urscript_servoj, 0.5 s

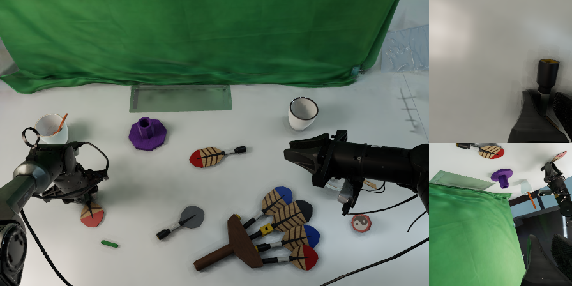R joints -8 84 -57 67 59 95, 336 -147 249, 40 81 -43, -81 53 26, 19. L joints 0 107 -62 4 45 -24, 347 312 16, 6 2 -100, 40 -92 1, 28. Camera 12 15 824, 51 -2 -86, -1 -100 2
servoj([-0.1473, 1.4657, -0.9968, 1.1653, 1.0302, 1.6586]) # right
rq_move(206) # right
servoj([0.0050, 1.8645, -1.0844, 0.0720, 0.7774, -0.4171]) # left
rq_move(184) # left

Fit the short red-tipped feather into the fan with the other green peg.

rq_move(205) # right
servoj([0.0050, 1.8645, -1.0843, 0.0701, 0.7774, -0.4154]) # left
rq_move(255) # left
